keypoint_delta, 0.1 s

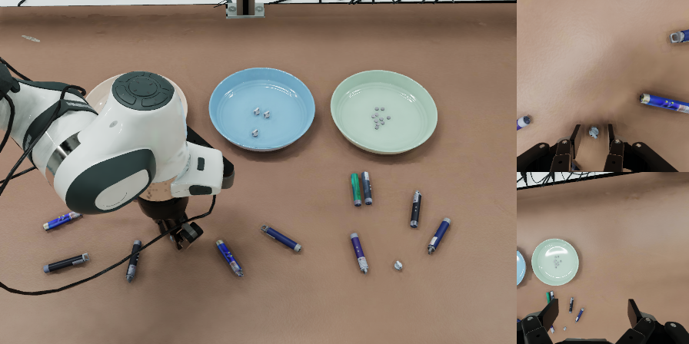R 430 470 644, 0 100 9, 99 1 -13, 88. L -134 840 434, 0 100 0, 71 0 -70, 38. Camera 854, 1 83 55, 100 -1 0

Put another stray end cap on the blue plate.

R500500500 L501499500472500526525500473
